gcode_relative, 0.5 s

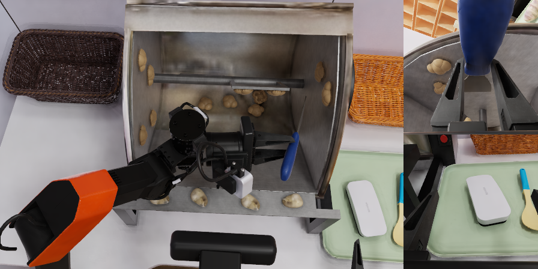R 128 -334 106, 100 -2 -6, -2 -100 -3, 94. L 261 -113 272, 11 -99 0, -44 -5 -90, 27. Camera -13 20 874, 43 3 -90, 7 -100 0

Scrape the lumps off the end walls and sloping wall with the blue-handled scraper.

T2 G91 G1 X-33.5 Y-1.8 Z62.8 A-1.9 B-3.9 C-5.3 S0.0
